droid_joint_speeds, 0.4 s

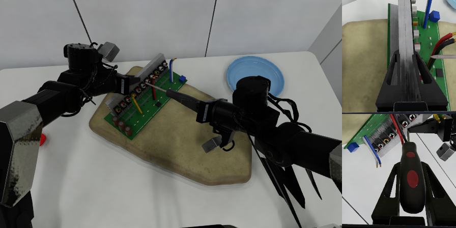R joints 30 99 -54 -22 18 -146, 359 -61 158, 59 71 -38, -41 67 62, 26. L joints -19 123 -91 3 -31 -3, 482 81 107, 48 -71 -52, -64 -69 35, 16. Camera 62 6 646, 48 -4 -88, -7 -100 0

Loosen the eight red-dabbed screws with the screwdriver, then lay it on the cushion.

[0.10, -0.02, 0.04, -0.03, -0.10, 0.24, 1.00, 0.00, 0.00, 0.00, 0.00, 0.00, 0.00, 1.00]
